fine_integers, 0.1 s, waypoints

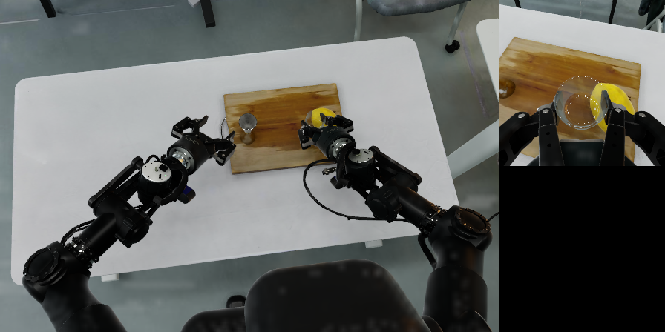R 526 -169 115, 72 19 -67, 26 -97 0, 51. L 500 74 208, 64 -51 -57, 63 78 0, 73. Camera 98 48 1206, 29 -3 -96, -11 -99 0
52565,-16870,11470,-27479,-3610,-12316,5096,49974,7411,20757,7301,20848,-3842,7317

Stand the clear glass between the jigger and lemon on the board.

54263,-11269,9340,-27515,-3698,-12287,3986,49972,7445,20736,7347,20861,-3822,7434
